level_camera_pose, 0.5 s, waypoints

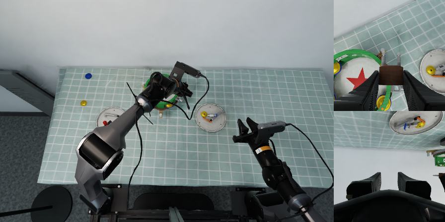R 301 678 240, -15 40 90, -99 0 -16, 29. L 51 670 394, 28 83 48, 86 1 -52, 33. Camera 851, 0 92 39, 100 0 0
R575670310485540590401500484029 L513668349528583548586501448033

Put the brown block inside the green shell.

R575670310485540590401500484030 L498668359529581551587500450000
